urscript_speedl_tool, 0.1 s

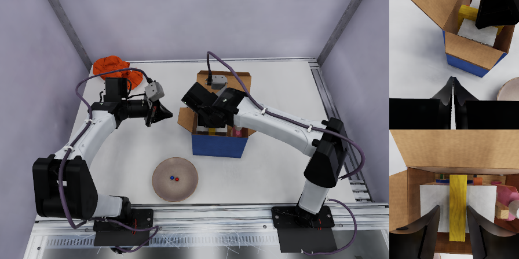R 43 679 436, 2 76 65, 100 2 -6, 35. L -100 665 449, 90 35 27, 29 -1 -96, 0. Camera 855, -2 86 50, 100 2 0

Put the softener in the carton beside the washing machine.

speedl(in_tool([0.006, 0.022, -0.038, -0.05, -0.02, -0.05]), a=5) # right
rq_move(148) # right
speedl(in_tool([0.000, 0.000, 0.000, 0.00, 0.00, 0.00]), a=5) # left
rq_move(255) # left
